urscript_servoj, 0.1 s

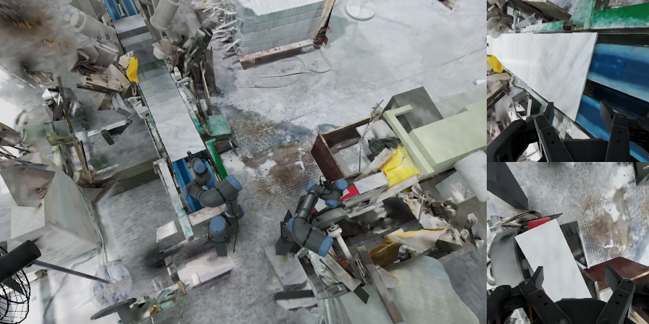R joints -119 -68 -135 -61 101 -127, 252 -503 468, 19 11 -98, 97 12 20, 88. L joints -50 -95 -134 3 79 86, 538 486 483, 64 30 -71, -52 -50 -69, 66. Camera -584 147 2627, 45 -2 -89, -1 -100 2
servoj([-2.0768, -1.1943, -2.3496, -1.0608, 1.7657, -2.2129]) # right
rq_move(0) # right
servoj([-0.8758, -1.6634, -2.3324, 0.0560, 1.3866, 1.5082]) # left
rq_move(64) # left

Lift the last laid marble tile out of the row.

servoj([-2.1385, -1.2855, -2.4007, -0.9565, 1.7073, -2.5721]) # right
servoj([-0.8643, -1.9379, -2.2829, 0.3437, 1.3658, 1.6887]) # left
rq_move(81) # left
